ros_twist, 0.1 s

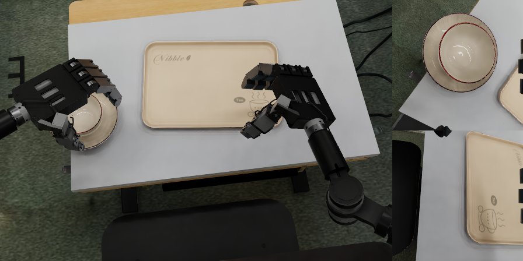R 394 -155 153, -23 48 -85, -76 45 46, 114, tips -111 -40 144, -161 -173 131, -136 -195 131, -109 -214 123. L 426 244 139, -20 9 -97, 94 -28 -22, 114, tips -112 41 144, -161 175 130, -136 196 130, -110 216 121. Camera -4 31 1157, 36 -4 -93, -12 -99 0

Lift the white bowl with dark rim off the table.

right_twist: {linear: {x: 0.094, y: -0.051, z: 0.068}, angular: {x: 0.20, y: -0.06, z: -0.10}}
right_gripper: {position: 0.114}
right_thumb: {thumb_x: 0.000, thumb_y: 0.000, thumb_z: 0.000}
right_index: {index_x: 0.000, index_y: 0.000, index_z: 0.000}
right_middle: {middle_x: 0.000, middle_y: 0.000, middle_z: 0.000}
right_ring: {ring_x: 0.000, ring_y: 0.000, ring_z: 0.000}
left_twist: {linear: {x: 0.108, y: 0.100, z: -0.003}, angular: {x: -0.11, y: -0.02, z: 0.32}}
left_gripper: {position: 0.114}
left_thumb: {thumb_x: 0.000, thumb_y: 0.000, thumb_z: 0.000}
left_index: {index_x: -0.008, index_y: 0.009, index_z: -0.005}
left_middle: {middle_x: 0.000, middle_y: 0.000, middle_z: 0.000}
left_ring: {ring_x: 0.000, ring_y: 0.000, ring_z: 0.000}
